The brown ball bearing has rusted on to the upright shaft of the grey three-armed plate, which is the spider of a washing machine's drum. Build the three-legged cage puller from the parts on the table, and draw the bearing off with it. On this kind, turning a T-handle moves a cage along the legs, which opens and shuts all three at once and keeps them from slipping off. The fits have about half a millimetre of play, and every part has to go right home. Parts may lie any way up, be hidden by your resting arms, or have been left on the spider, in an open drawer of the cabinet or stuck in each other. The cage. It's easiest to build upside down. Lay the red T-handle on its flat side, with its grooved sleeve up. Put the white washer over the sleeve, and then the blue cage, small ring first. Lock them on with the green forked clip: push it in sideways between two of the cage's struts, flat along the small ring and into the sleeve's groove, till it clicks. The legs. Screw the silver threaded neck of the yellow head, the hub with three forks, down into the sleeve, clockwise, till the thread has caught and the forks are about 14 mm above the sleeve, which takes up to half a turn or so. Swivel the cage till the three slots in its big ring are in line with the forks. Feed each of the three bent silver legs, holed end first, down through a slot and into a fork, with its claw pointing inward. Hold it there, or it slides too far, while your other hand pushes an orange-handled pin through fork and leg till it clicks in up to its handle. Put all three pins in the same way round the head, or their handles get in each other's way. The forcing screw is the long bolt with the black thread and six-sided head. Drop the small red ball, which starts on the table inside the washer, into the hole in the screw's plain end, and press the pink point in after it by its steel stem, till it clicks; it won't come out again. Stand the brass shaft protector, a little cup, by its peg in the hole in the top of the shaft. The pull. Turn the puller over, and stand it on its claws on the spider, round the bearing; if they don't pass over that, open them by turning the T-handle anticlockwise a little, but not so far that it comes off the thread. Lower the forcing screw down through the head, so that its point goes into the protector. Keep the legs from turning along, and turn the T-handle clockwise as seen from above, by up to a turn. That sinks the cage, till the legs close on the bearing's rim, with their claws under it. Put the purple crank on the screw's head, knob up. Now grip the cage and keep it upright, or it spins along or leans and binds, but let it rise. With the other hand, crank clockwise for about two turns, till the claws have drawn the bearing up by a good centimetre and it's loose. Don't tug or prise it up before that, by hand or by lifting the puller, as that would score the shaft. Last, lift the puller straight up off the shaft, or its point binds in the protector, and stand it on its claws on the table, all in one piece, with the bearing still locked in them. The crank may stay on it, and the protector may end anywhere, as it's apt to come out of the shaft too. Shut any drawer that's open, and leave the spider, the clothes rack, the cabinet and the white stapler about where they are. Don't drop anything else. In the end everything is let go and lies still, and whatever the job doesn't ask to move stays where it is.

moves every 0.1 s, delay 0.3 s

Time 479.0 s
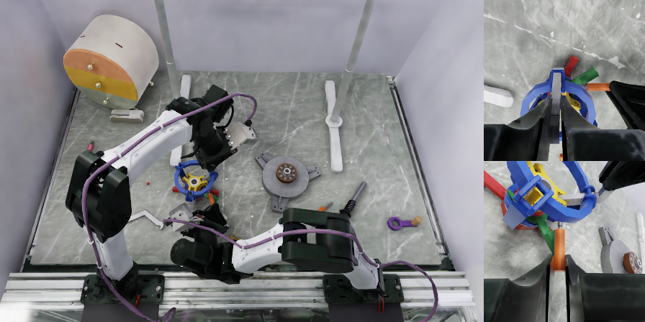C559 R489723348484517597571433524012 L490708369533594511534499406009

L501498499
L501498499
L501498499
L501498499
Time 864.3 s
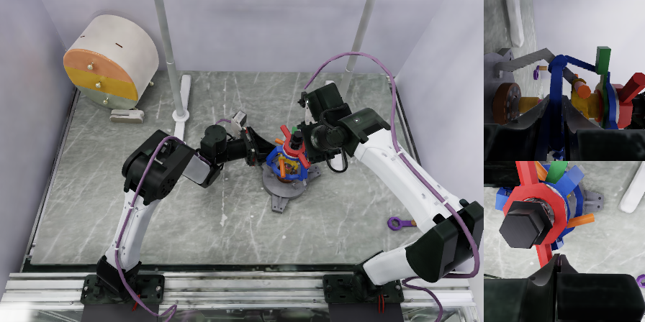C559 R550690366485587546595500530000 L538710384596500530500400500012

R474504497498502500500 L501502500
R472503501497502501500 L501502500
R472500505497502500500
R475500506497503500500 L500502499
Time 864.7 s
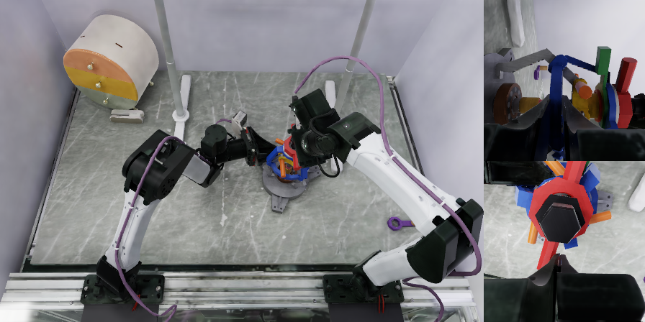C559 R545691364487587547596499530000 L538711384596500529500400500012

R478500507496502499500 L500501499
R480501508495502498500 L500501498
R483501510494502498500 L500501498
R484502511493502498500 L500501498
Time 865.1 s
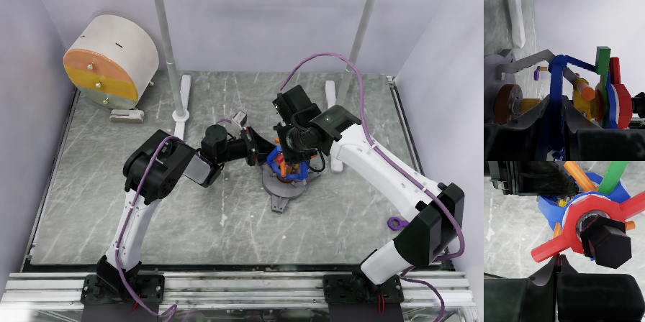C559 R537691367486588544595500530000 L538711385595500530500400501012

R487503512492501498500 L500501498
R489503513492501498500 L500501498
R491503515493501498500 L500501498
R495503520494501498500 L500501498
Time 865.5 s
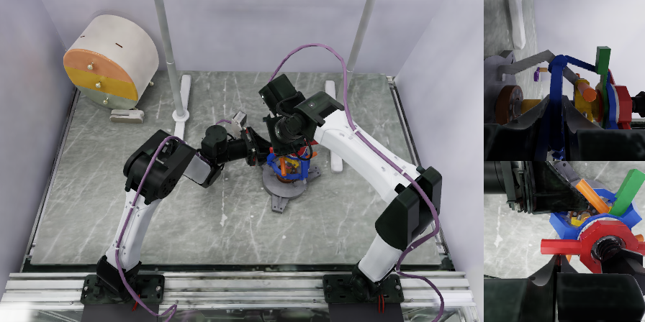C559 R531692371488591540596500529000 L538711385595500531500400501012

R499503524494502498500 L500501498
R504503523493501497500
R509504518493500496500
R513505514492500495500 L499501499
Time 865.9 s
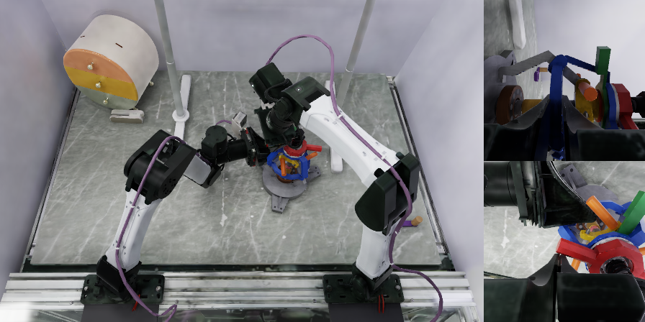C559 R527692377488593534596502529000 L538711385595500531500400501012

R518505510492499495500 L499502500
R522504509492499494500 L498502501
R526505508492499494500 L498502501
R527505506492499494500 L498502501
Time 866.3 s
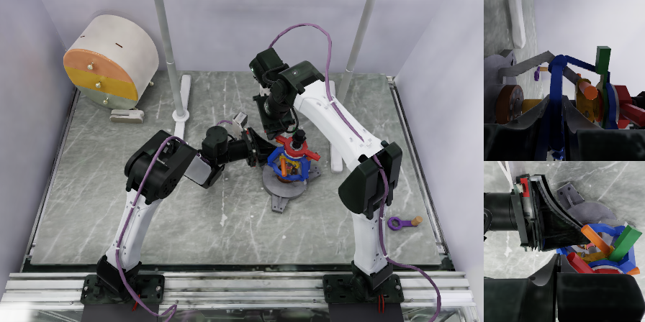C559 R527692386488594531596503528000 L539712385595500530500400500012

R528505502493499494500 L498502501
R528505500493499495500 L498502501
R522504496494499495500 L498502501
R520504495495499496500 L498502501
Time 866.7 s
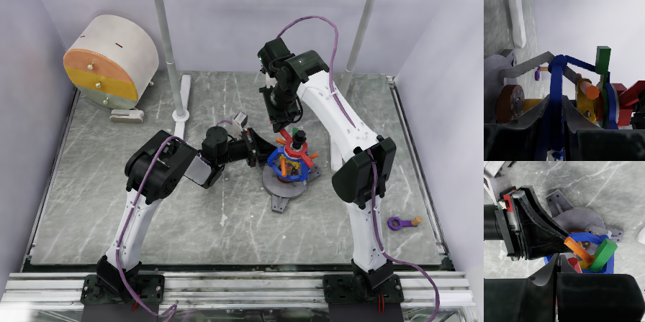C559 R532692392489595528596503527000 L539712384595500530500400500012

R519504494496499496500 L499502501
R519505493496499496500
R518504493496499497500
R516499493498500498500
